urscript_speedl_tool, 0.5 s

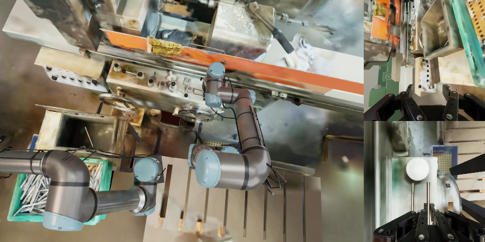R 216 1173 464, 0 100 0, -19 0 -98, 9. L -705 1010 149, 32 53 79, -12 85 -52, 70. Camera 1288, 7 97 25, 100 -7 0

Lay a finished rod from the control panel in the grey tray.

speedl(in_tool([-0.029, 0.202, -0.146, -0.01, 0.00, -0.25]), a=5) # right
rq_move(254) # right
speedl(in_tool([0.000, 0.000, 0.000, 0.00, 0.00, 0.00]), a=5) # left
rq_move(51) # left
